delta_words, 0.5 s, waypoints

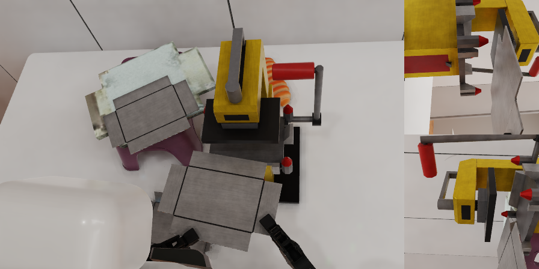R -34 658 202, -56 -4 83, 2 100 7, 19. L -158 662 194, 85 -5 52, -2 -100 -7, 2. Camera 859, -18 85 49, 98 21 0

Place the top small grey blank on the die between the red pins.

R away 3 tipaway 1 cw 1 close 4 L right 1 up 1 near 1 tipaway 0 close 2
